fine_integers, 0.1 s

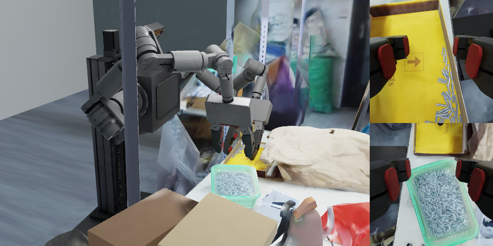R 492 -64 151, 0 45 -89, 100 -1 0, 106. L 462 161 34, -10 -64 -76, -98 20 -4, 106. Base. Head 0 30. Camera 889 -1707 884, -33 88 -34, 94 35 0
49211,-6417,15134,-19786,-19495,-4624,10600,46249,16102,3383,15934,-19919,6317,10600,0,0,0,-1,5239

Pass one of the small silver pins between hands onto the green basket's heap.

49212,-6409,15138,-19764,-19496,-4636,10599,46267,15636,3366,15873,-19909,6389,10530,0,0,-1,0,5237
